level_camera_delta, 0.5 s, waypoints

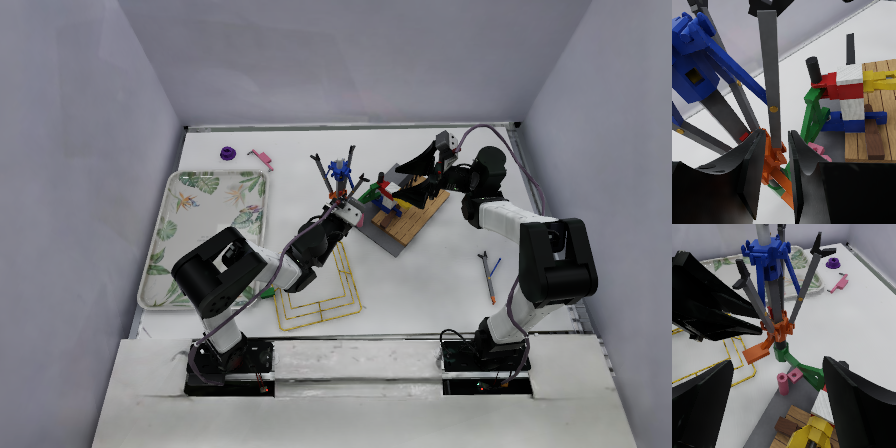R 153 724 538, -98 -2 19, 19 5 98, 74. L 32 783 523, 49 -8 87, 84 31 -44, 19. Camera 959, 0 87 50, 100 0 0

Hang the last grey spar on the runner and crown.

R527513510473531494489 L453474481499507502515
